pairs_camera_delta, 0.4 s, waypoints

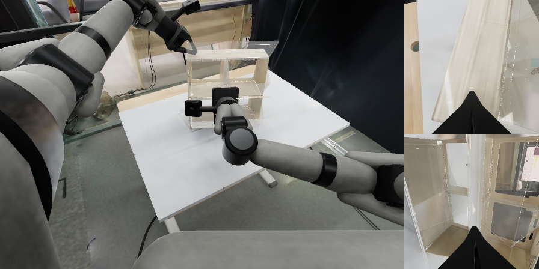R 59 -104 615, -6 -35 94, -3 -94 -35, 0. L -27 -265 634, 69 33 65, 28 71 -65, 0. Base. Camera 536, 0 -69 -72

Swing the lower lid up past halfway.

R: position x=+0 y=-10 z=-2 rotation rx=-3.5 ry=-0.1 rz=+0.0 | L: position x=-2 y=+7 z=+6 rotation rx=-1.3 ry=-0.7 rz=+0.1
